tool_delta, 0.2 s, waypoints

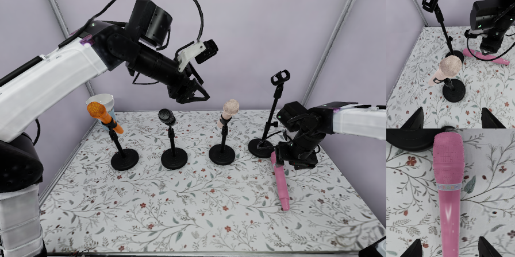R 315 484 376, 5 98 19, 98 -1 -20, 60. L 18 218 426, 76 58 29, 22 20 -96, 61. Camera 579, -1 64 77, 100 1 0

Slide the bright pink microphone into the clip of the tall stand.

R500498504501500500501 L500500500500500500499
